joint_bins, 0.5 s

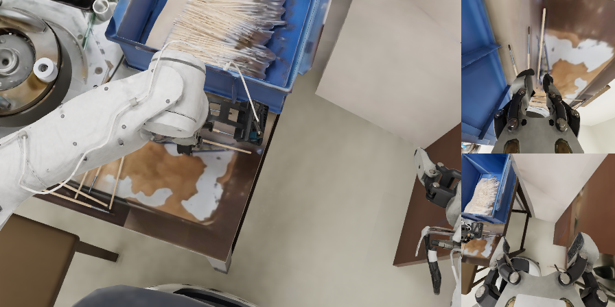R joints -67 -41 80 -135 -49 32 76, 452 -238 284, 79 13 -60, 16 -99 -2, 120. L joints 40 -65 -35 -86 45 -37 -87, 429 137 43, 8 -5 -100, -99 -15 -7, 17. Camera 196 -7 996, 22 8 -97, 32 -95 0

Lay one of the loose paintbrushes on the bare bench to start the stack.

128 128 128 128 128 128 128 255 104 123 161 147 116 128 140 35
